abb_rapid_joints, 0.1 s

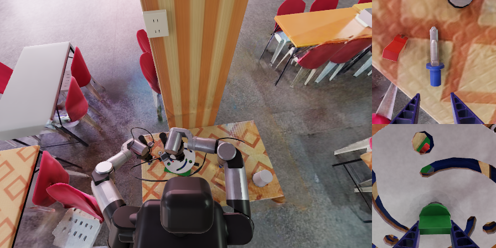R joints -102 -25 79 -79 -91 84 -131, 379 33 268, 1 2 -100, 88 47 2, 34. L joints -62 54 -77 -69 84 61 86, 401 281 68, 1 -5 -100, -46 -89 4, 37. Camera 37 -32 1314, 48 2 -88, 0 -100 -2
T_ROB_R: MoveAbsJ [-101.9,-25.1,78.6,-78.9,-91.3,83.6,-130.7], vmax, fine, tool0;
T_ROB_R: g_MoveTo 33.7;
T_ROB_L: MoveAbsJ [-62.1,54.4,-77.0,-69.3,84.1,60.5,86.3], vmax, fine, tool0;
T_ROB_L: g_MoveTo 37.2;

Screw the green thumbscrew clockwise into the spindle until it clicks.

T_ROB_R: MoveAbsJ [-101.6,-24.9,78.8,-78.7,-91.0,83.4,-130.6], vmax, fine, tool0;
T_ROB_R: g_MoveTo 0.0;
T_ROB_L: g_MoveTo 37.7;
